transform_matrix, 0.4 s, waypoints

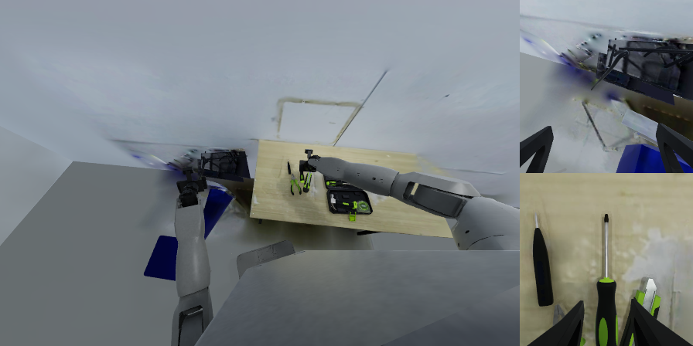R 561 -369 80, 38 -15 -91, -35 -94 1, 41. L 592 301 187, 77 11 -63, 1 -99 -16, 89. Base. Head -15 62. Camera 172 41 911, 45 -12 -88, -26 -97 0
right matrix: 0.858 -0.347 0.378 0.561 -0.315 -0.938 -0.146 -0.369 0.405 0.006 -0.914 0.080; gripper: 0.041
left matrix: 0.641 0.014 0.768 0.592 -0.115 -0.987 0.113 0.301 0.759 -0.161 -0.631 0.187; gripper: 0.089
base: 0.000 0.000 0.000
head: -0.264 1.078

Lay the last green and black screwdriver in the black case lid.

right matrix: 0.865 -0.337 0.372 0.555 -0.304 -0.942 -0.144 -0.365 0.399 0.011 -0.917 0.073
left matrix: 0.642 0.014 0.767 0.592 -0.114 -0.987 0.113 0.301 0.758 -0.161 -0.632 0.187
base: 0.000 0.000 -0.001
